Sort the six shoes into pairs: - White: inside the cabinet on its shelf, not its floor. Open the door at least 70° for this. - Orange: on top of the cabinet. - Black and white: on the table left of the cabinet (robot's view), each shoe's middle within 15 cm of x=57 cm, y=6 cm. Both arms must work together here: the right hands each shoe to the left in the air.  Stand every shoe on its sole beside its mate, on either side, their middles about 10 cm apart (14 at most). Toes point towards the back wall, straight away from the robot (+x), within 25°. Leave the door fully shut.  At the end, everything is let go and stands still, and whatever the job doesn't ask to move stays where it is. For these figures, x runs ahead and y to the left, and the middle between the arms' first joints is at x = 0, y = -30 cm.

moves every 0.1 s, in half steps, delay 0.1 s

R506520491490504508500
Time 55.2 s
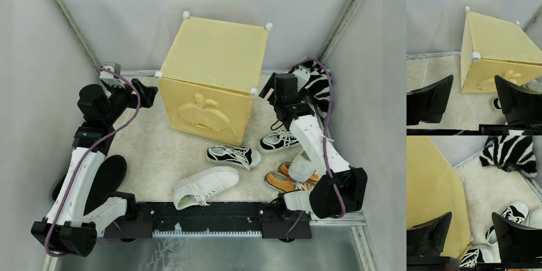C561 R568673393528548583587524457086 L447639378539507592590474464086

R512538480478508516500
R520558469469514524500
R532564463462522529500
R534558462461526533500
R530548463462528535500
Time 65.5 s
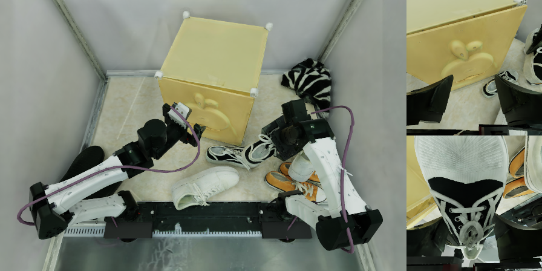C561 R556684343498591542554536424082 L490661355562513578577509437086

R489486482516506499490 L540518461516502511500
R485486481518502500490 L549524448518506512500
R488486489516504499490 L539518459514504511500
R494490501516506501490 L536518460517502509500
R500494512512508500490 L539518459517502509500
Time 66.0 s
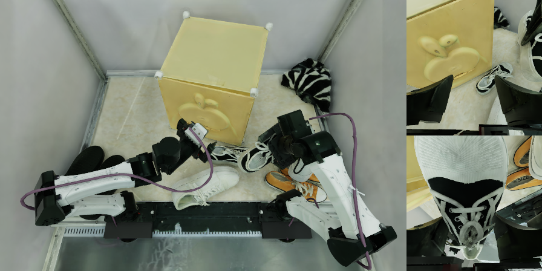C561 R552681337494588547557542429082 L500667345566513574572520433086

R498496518512506500490 L547524446518506512500
R498496520512506500490 L539520455515504509500
R498496520512506500490 L539518457517504509500
R502496521510508500490 L539516457517504507500
R504496521510508500490 L549522446518506510500
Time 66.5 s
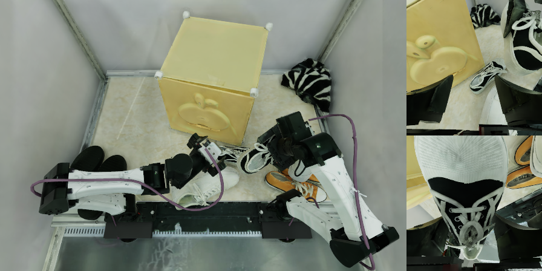C561 R551681336494588547557542429082 L509672335570512571565529430086

R504496521512508500490 L541522455515506509500
R504496521510508500490 L545516458517504507500
R502496521510506500490 L546508464517502505500
R500494520510504500490 L552506463518504503500
R499496516508502502490 L549498467516504503500
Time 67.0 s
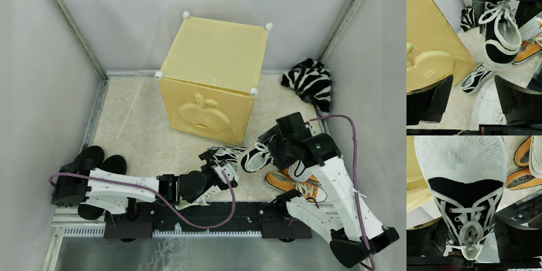C561 R552681338495587550555544429082 L518680326573514566557541429086

R498496510 L539478479513502496500
R497498504 L536466485510500492500
L533466486510500490500
L533472488507500493500
L529478487507500495500
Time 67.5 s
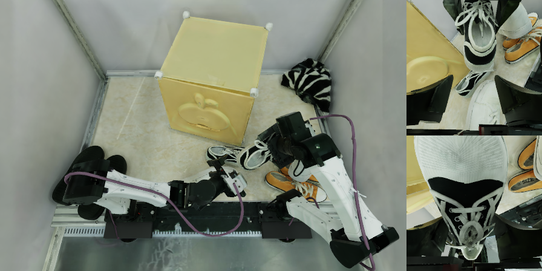C561 R552680339495585552555546430082 L524682322575512565554546430086

L527476489507500495500
L527476489507500493500
L525478489507500495500
L520480492505500495500
L516478493503500494500
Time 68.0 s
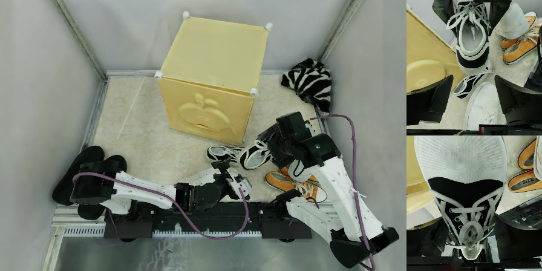C561 R552680339495585552555546430082 L527683321575512565552549430086

L513476494501500494500
L513476496
L511478496
L511480496
L511480496
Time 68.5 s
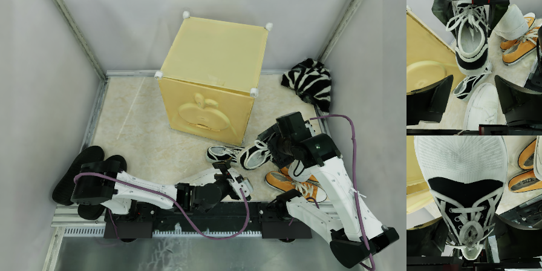C561 R552680339495585552555546430082 L527683321575511565553549430086

L509482496
L505490495
L501498496
hold
hold
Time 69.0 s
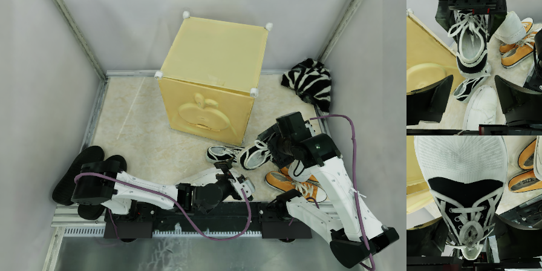C561 R552680339495585552555546430082 L529681320576510565553548430086

hold
hold
L513496509503502496500
L525492517504502493500
L541494530504502491500
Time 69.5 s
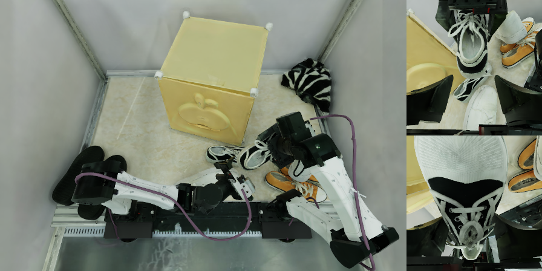C561 R552680339495585552555546430082 L530681320576509565553549431086

L549494540504502491500
L551492551502502492500
L550492548501504494500
L537490532501506496500
L531492527500506498500
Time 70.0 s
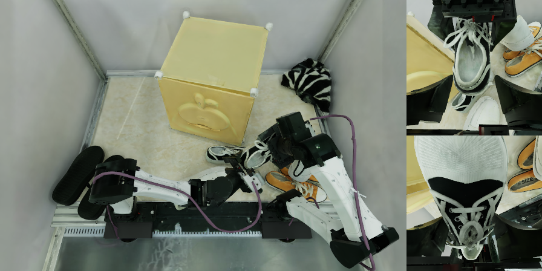C561 R552680339495586552555545430082 L538681328574506567556548433086

L528498524500506498500
L530500526
L525504527
L522502525500504502500
L518498522
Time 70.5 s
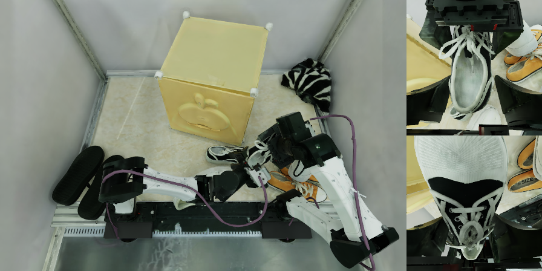C561 R552680339495586552555545430082 L542682331575506566556549433086

L517498520
L513504519
L511510516
L509508516
L508506514
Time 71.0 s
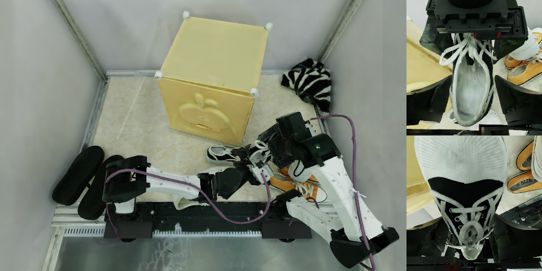C561 R553680339497585552555545429082 L544681333575505566556548433086

R496498499 L506504511498502502500
R496498499 L504502509
R496500499 L504502509498502500460
R494498499 L502502509498502500460
R492498498 L502502509498502500460
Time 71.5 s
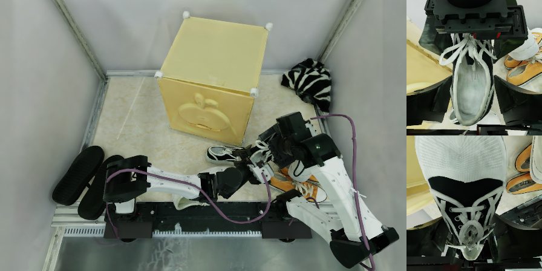C561 R553680339498585552556545430082 L544681333575505566556548432080

R492498498 L502502511498500500460
R494498499 L502502511498500500460
R494498499 L502502511
R494498499 L500502510
R492498498 L500502510
R492500498 L500502508
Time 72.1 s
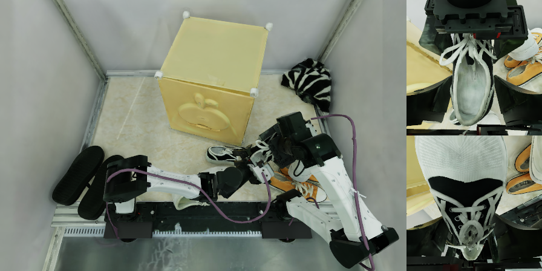C561 R553680339498585552555545429082 L545681333576506565555548432080

R492498498 L498502508
R492498498 L498502508
R492500498 L498502508
R492498498 L498502508
R492500498 L498502508
R492498498 L498502508
R492500498 L498502508
R492500498 L498502508
R492498498 L498502508
R492500498499498504514 L500496508498500498490
R492500498 L501488506499500496490
R493498495 L501480506500500492490
R507498497499500496500 L502468500501500486490
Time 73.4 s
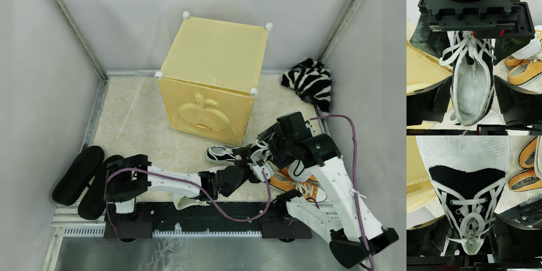C561 R550680338490586551554547430085 L544684336574510566554550432080

R522494494498502489500 L507448487502502480490
R530488492497502485500 L507438485501502476490
R544468484497502485500 L507438485501502476490
R555454480497502483500 L507438485501502476490
R568442475498502481500 L507438485503502476490
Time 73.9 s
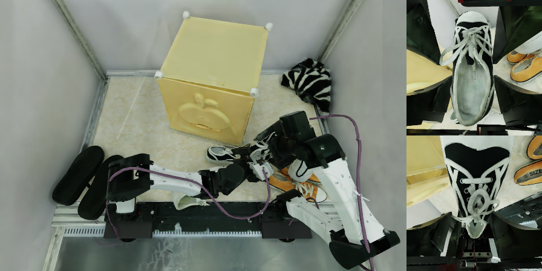C561 R550673337485584552552551432085 L544686336575511566552551432080

R572440467494500480500 L505436485503500476490
R563460468490498478500 L504436489503500476490
R559470471488498477500 L491438484501498474490
R552478472486498479500 L476442479501496474490
R551486479488500479500 L449460468500496478490
